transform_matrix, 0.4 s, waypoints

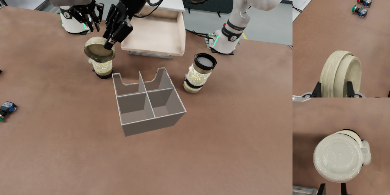R 374 -233 244, -12 15 -98, 8 -98 -17, 24. L 562 -124 313, 31 -49 -81, -89 -44 -7, 37. Camera 932 5 567, -59 2 -81, -9 99 9
right matrix: 0.989 0.083 -0.122 0.374 0.101 -0.983 0.154 -0.233 -0.107 -0.165 -0.980 0.244; gripper: 0.024
left matrix: 0.325 -0.893 0.310 0.562 -0.747 -0.444 -0.495 -0.124 0.580 -0.071 -0.812 0.313; gripper: 0.037

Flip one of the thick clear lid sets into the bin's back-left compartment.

right matrix: 1.000 0.013 0.001 0.334 0.013 -1.000 -0.003 -0.236 0.001 0.003 -1.000 0.224
left matrix: 0.939 -0.293 0.181 0.546 -0.216 -0.910 -0.353 -0.065 0.268 0.292 -0.918 0.273; gripper: 0.000
